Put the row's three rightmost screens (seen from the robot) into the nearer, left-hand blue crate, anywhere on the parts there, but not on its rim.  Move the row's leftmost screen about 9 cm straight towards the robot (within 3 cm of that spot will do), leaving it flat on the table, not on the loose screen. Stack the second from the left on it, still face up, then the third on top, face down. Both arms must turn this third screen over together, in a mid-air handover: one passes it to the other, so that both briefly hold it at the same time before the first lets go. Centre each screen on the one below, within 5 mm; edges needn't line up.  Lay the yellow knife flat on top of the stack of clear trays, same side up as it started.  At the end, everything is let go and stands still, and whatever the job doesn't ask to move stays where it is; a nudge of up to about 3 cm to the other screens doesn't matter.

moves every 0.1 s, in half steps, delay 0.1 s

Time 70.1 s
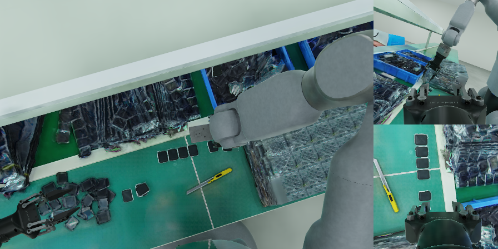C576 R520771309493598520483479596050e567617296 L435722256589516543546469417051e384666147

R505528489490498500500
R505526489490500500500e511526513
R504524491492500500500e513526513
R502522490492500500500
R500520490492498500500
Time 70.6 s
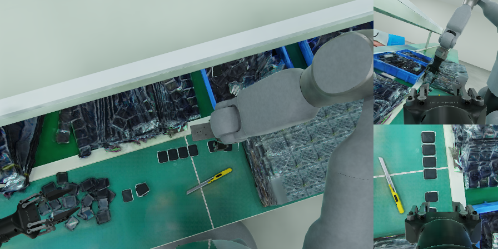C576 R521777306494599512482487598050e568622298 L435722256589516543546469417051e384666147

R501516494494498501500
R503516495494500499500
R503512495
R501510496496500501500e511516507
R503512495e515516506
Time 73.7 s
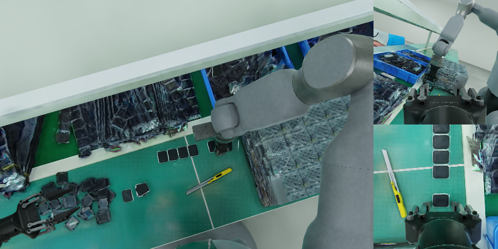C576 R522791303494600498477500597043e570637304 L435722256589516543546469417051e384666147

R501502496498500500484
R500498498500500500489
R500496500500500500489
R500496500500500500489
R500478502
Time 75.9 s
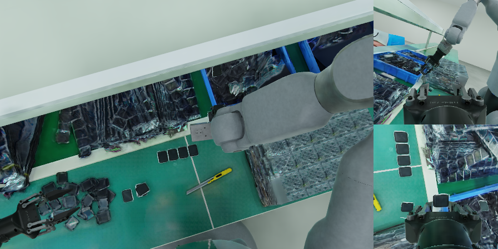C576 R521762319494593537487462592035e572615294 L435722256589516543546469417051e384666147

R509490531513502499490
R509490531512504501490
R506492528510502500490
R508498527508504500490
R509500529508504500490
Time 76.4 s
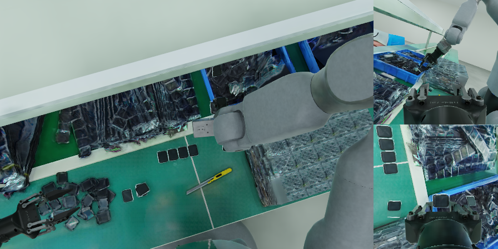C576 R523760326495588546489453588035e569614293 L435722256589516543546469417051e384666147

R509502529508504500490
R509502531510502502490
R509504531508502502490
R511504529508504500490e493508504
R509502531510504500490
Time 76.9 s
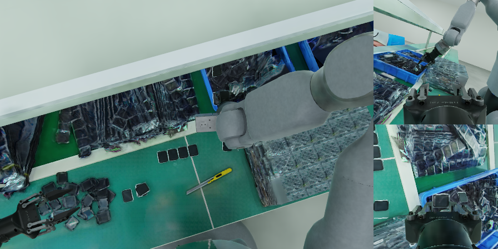C576 R525760333495585553492447584035e569616295 L435722256589516543546469417051e384666147

R508502527508502500490
R508506525506502501490
R506508526
R507510524504502501490
R505510524
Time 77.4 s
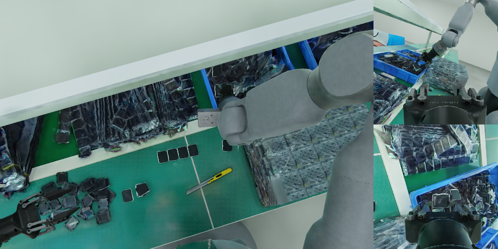C576 R526761340496582558494442581035e569618296 L435722256589516543546469417051e384666147

R506510520504502499490
R506508518
R505508515502502500490
R505506515
R503506513502502500490
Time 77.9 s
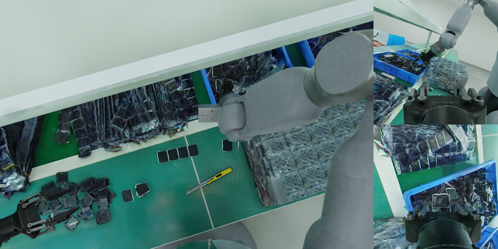C576 R527763344496580560495440580035e568621297 L435722256589516543546469417051e384666147

R503506511
R502504511504500501490
R502504511
R502506509
R502508509
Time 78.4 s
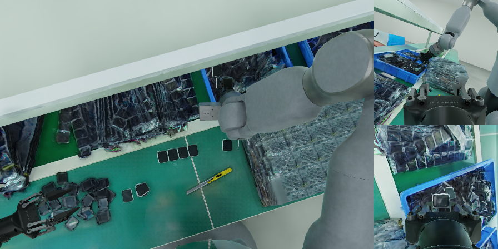C576 R528764346496579561496439579035e568622298 L435722256589516543546469417051e384666147

R502508509
R502510507
R502508509
R500508508
R500508508
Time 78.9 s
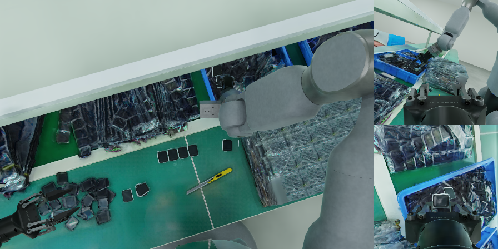C576 R528765348496579561496439579035e568624299 L435722256589516543546469417051e384666147

R501508506e507514506
R501506504500500498514e507510504
R500504502500500500511
R498502501500500500508
hold
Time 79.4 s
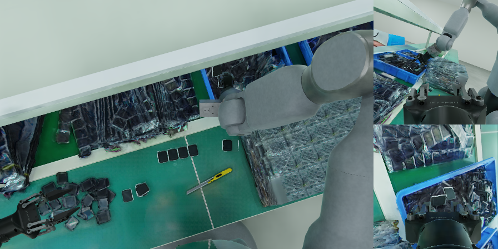C576 R528767349497579561496439579044e569625300 L435722256589516543546469417051e384666147

hold
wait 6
R497482479
R496464458498500501500
R492470457496498501505
R493484468494496501505
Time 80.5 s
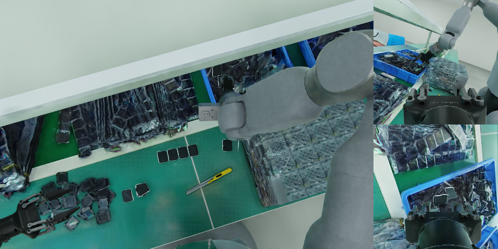C576 R528763345497580560496439579045e570622298 L435722256589516543546469417051e384666147

R493494470494496499500
R492492471494498499500
R491492469494498501500
R490492473494496501500
R492494471492496500500e490480489
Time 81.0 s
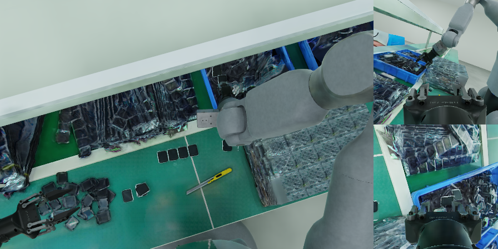C576 R526761337496583556493444583049e570618296 L435722256589516543546469417051e384666147

R494494480e488482491
R496494481496498499500
R496498472492498498500
R493498470492498498500
R491498471492496498500
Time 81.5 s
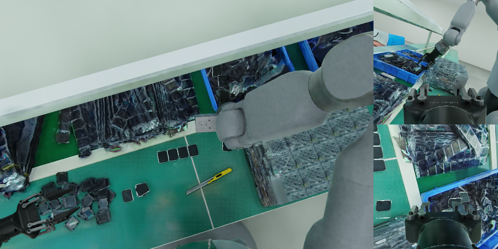C576 R524761331495586550491449586049e569615294 L435722256589516543546469417051e384666147

R491500469492496500500
R492498473492496500500
R492498471492496500500
R494498480494498499500
R497504477492500498500
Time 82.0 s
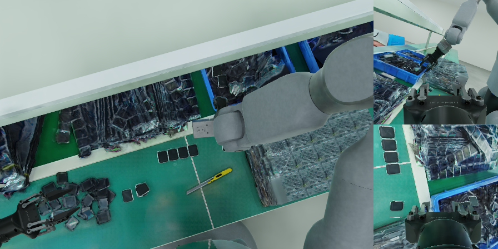C576 R523761324495590544489456589049e568613293 L435722256589516543546469417051e384666147

R498508475490500500500
R500510475490500500500
R502512476490500500500
R500512473490500500500
R500512473490500500500
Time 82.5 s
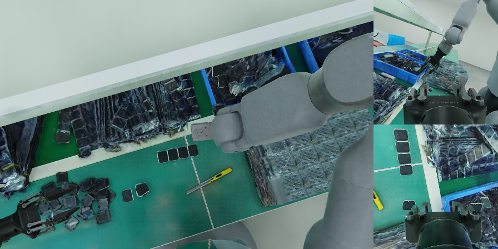C576 R523763317496593535488464593049e568613293 L435722256589516543546469417051e384666147

R501510480490500500500
R504514484490502500500
R507518487492504500500
R512524484490504500500
R512524482488504499500
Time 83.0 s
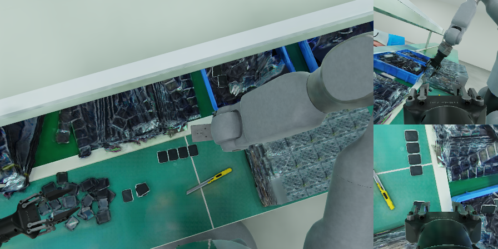C576 R523767312497596527489473596049e568615294 L435722256589516543546469417051e384666147

R512524486490506500500
R512524486490506500500
R511518488492504500500
R510518492494504501500
R512522493492504500500
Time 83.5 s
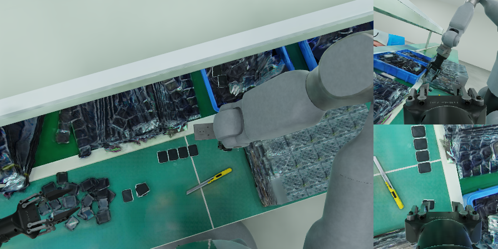C576 R526772308498598518493482598049e569618296 L435722256589516543546469417051e384666147

R516526492490504500500
R515524495492506500500
R514520495492506500500
R512518495494504501500
R511516497496504499500
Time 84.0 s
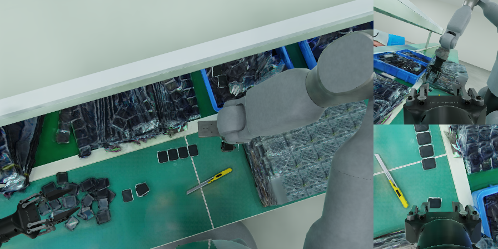C576 R529778306499599511496489599049e570622298 L435722256589516543546469417051e384666147

R510516494494504499500
R509514496494502499500
R508510500
R507510498498502500500
R507510498496502501500
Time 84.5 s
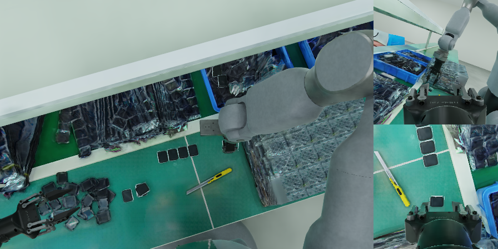C576 R530781305500600507498493600049e570625299 L435722256589516543546469417051e384666147

R507510498
R508510500498504500500
R507510498
R506510499498502500500
R506508499496502499500
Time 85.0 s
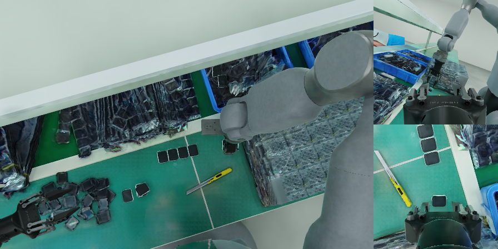C576 R532783304500600504500496600049e571627300 L435722256589516543546469417051e384666147

R506508499
R506508499498502500500
R507510498496502501500
R507510498
R508510500498502500500
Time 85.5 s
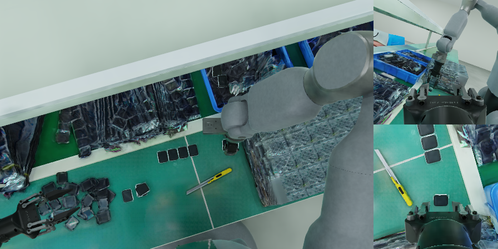C576 R533785303500600501501499600049e571628301 L435722256589516543546469417051e384666147

R507506498
R504504501
hold
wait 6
R502508500
R502514500
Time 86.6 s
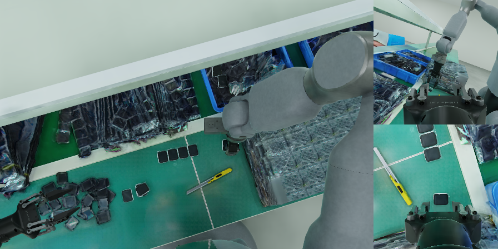C576 R533787303500600500502500600049e571630301 L435722256589516543546469417051e384666147

R502518500498498500500
R501516502
R501514502
R502512500
R500510502
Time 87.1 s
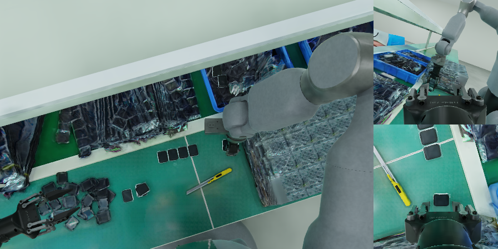C576 R534790303500600499502501600049e570633303 L435722256589516543546469417051e384666147

R500506502502498499496
R500504502
R500502500500500500475
R500500500500500500477
R500500498500500500483
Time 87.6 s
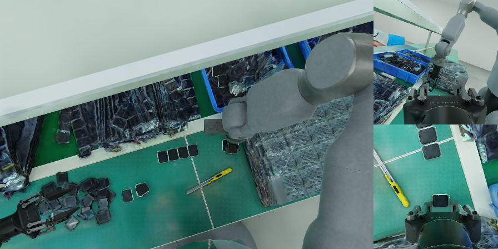C576 R534791303500600500501500600035e570633303 L435722256589516543546469417051e384666147

R500500498500500500489
R500500498500500500489
R500500498500500500489
R501480496
R501460496
R500468502
R498488501
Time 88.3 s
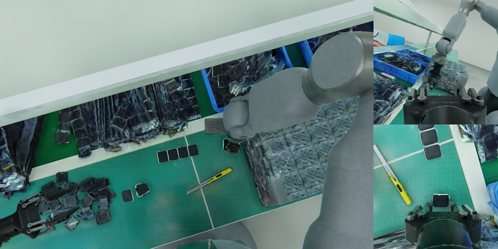C576 R534787303500600500501500600035e571630302 L435722256589516543546469417051e384666147

hold
hold
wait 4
R487476509508494500490
R475454517516490502490
R457428525526486504490
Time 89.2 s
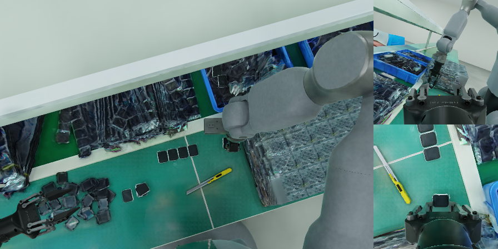C576 R533784304500600504499496600035e571627300 L435722256589516543546469417051e384666147

R452416530532484504490
R454416536534484504490
R465422541534486502490
R483450535524494502490
R494476525516498502490
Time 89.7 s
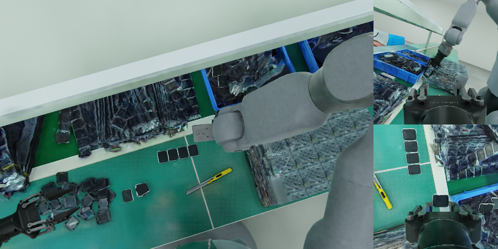C576 R523765314496595531488468594035e569614294 L435722256589516543546469417051e384666147

R504488526514500501490
R504488526512500501490
R504488526512500501490
R503488523512502501490
R509496523510502500490
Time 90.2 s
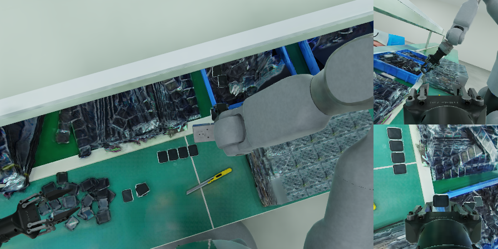C576 R523761321495590543488457589035e569613293 L435722256589516543546469417051e384666147

R510502525510502500490
R514504526510504502490
R514504526510504502490
R516504528510504500490
R514504528508504500490
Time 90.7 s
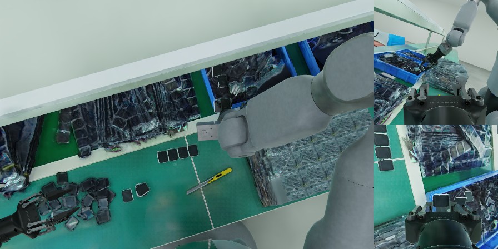C576 R526761327495586551491448585035e569615294 L435722256589516543546469417051e384666147

R514504528508506502490
R510502519506504501490
R509506514504502501490
R507508520504502501490
R509512523506502499490
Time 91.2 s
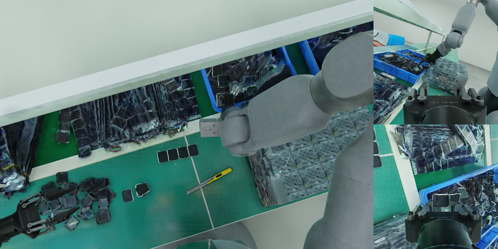C576 R528761332496583556494444582035e570617296 L435722256589516543546469417051e384666147

R507510522
R506510516502502500490
R506508516504502501490
R507508514
R507508514
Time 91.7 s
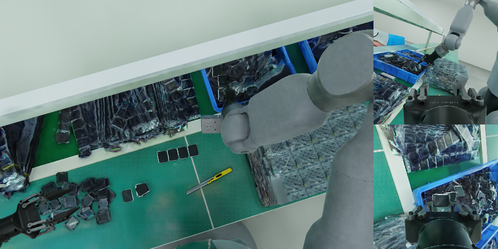C576 R529763337496580559495441580035e569620297 L435722256589516543546469417051e384666147

R505506514502502500490
R505506512
R504506509502502500490
R503504511
R504506509
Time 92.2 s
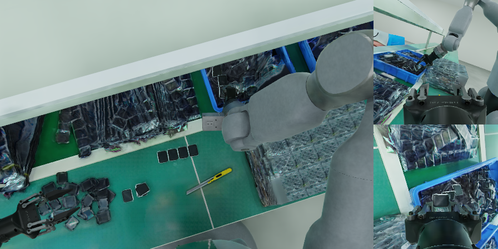C576 R530764339497580560495439579035e569622298 L435722256589516543546469417051e384666147

R504508509
R502510507
R502510507
R502510509e507514506
R502510509e507514506
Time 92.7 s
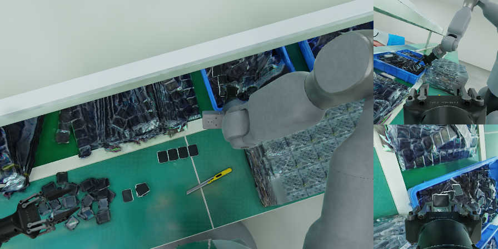C576 R530766341497579561496439579035e569623299 L435722256589516543546469417051e384666147

R502508507
R501506506
R499504504502500500514
R500502502502500500511
R500502500500500500508
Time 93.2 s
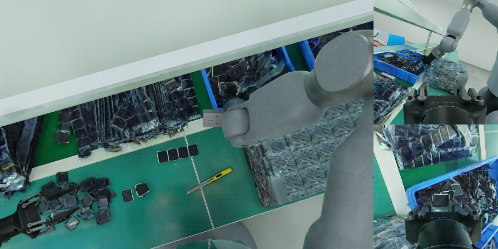C576 R530767343497579561496439579040e570625300 L435722256589516543546469417051e384666147

hold
hold
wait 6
R499484479
R498466458498500500500
R492472455496498501505
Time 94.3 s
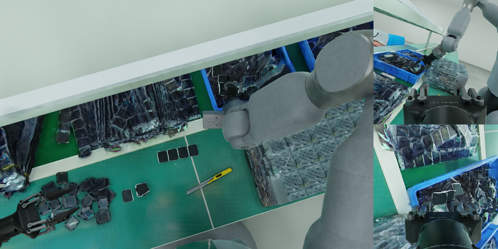C576 R531766340497579561496439579045e570624299 L435722256589516543546469417051e384666147

R490484467494496501505
R493494470492496498500
R490492473494496499500
R491494471494498499500
R491494471494498501500
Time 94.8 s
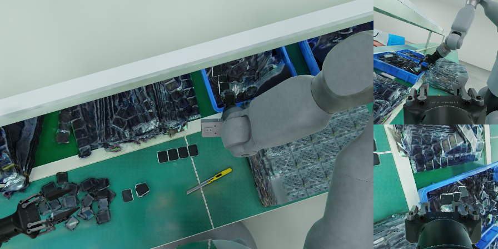C576 R528762332496583556494444582049e571619296 L435722256589516543546469417051e384666147

R491492471494496501500
R493494478e492484492
R493496478494496499500e487486493
R492498473492496498500
R494498474492496498500
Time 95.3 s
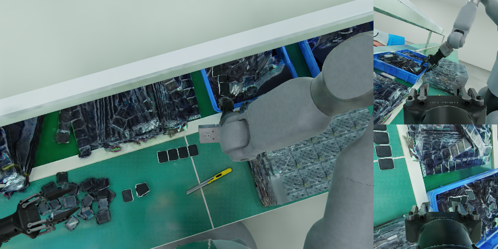C576 R526762325495586551492448585049e569616295 L435722256589516543546469417051e384666147

R491500471492496498500
R491498471492496498500
R491498471492496500500
R491498471492496500500
R493498478494496499500
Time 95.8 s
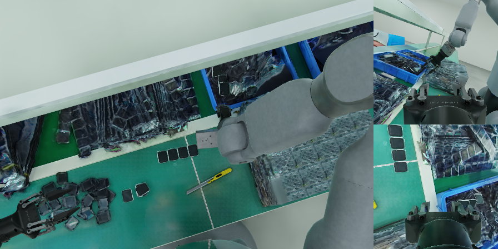C576 R524762318494589544488455589049e569614294 L435722256589516543546469417051e384666147

R495502478494496499500
R496506474492494500500
R495506470490494500500
R497506470492494500500
R494506472492494500500
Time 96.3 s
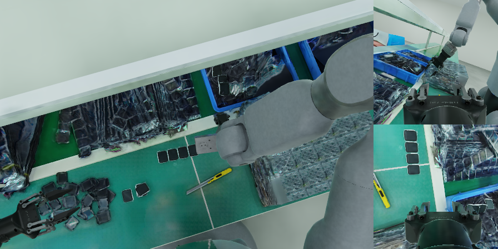C576 R523763312493592538484462591049e569613293 L435722256589516543546469417051e384666147

R495508470490494498500
R496506474492494498500
R498508475492494500496
R500512473492492500500
R502514474492492500500
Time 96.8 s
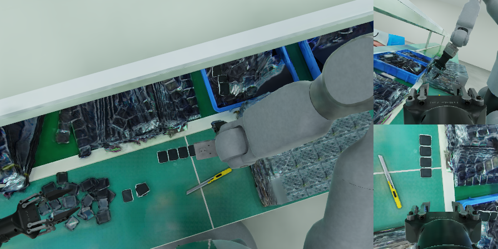C576 R522765305492595530479469593048e568613293 L435722256589516543546469417051e384666147

R503514472490494500500
R503514472490494500500
R502514474490492500500
R503512480494494499500
R504512484494496499500e510514509
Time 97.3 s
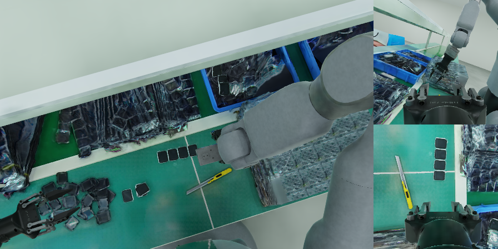C576 R522768298490597521473477593046e568614294 L435722256589516543546469417051e384666147

R503516478492494500500e514518510
R504518476492492500500
R504518476492492500500
R506518477492492500500
R506518477492492500500e514520510
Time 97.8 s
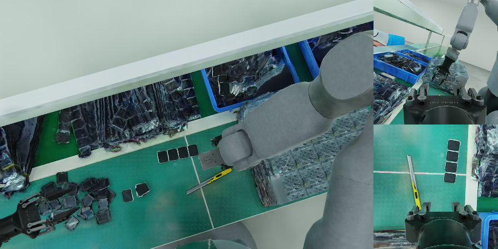C576 R522772292489598514467483593046e569618296 L435722256589516543546469417051e384666147

R506512485494496501500e517518508
R503512486494496501492
R502516484494494501492
R507518481492494498494
R507516481492494498500
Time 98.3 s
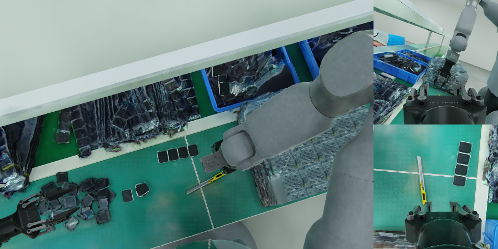C576 R523776288488599507461489592039e570621298 L435722256589516543546469417051e384666147

R504514484494494501500e517520508
R505512487496494501500e523522508
R503510488496496501500
R501510488496496501500
R500510490496496501500
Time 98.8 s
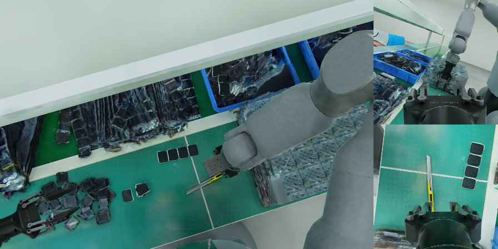C576 R524779284488599501457493590039e572624299 L435722256589516543546469417051e384666147

R504508493
R503506495498498500500e511512505
R504506493496498499500e513512505
R502506492
R499506494498498500500
